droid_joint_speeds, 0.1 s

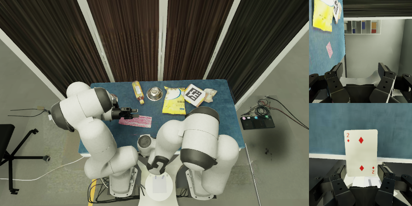R joints 71 12 1 -161 -2 173 22, 107 98 7, 0 0 -100, 14 -99 0, 61. L joints 19 16 10 -149 -65 81 32, 332 173 188, 5 -100 0, 0 0 100, 68. Camera -133 39 1189, 48 2 -88, 3 -100 0

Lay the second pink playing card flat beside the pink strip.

[-0.03, 0.02, 0.00, 0.01, 0.00, 0.01, -0.03, 0.32, 0.00, 0.00, 0.00, 0.00, 0.00, 0.00, 0.00, 0.20]
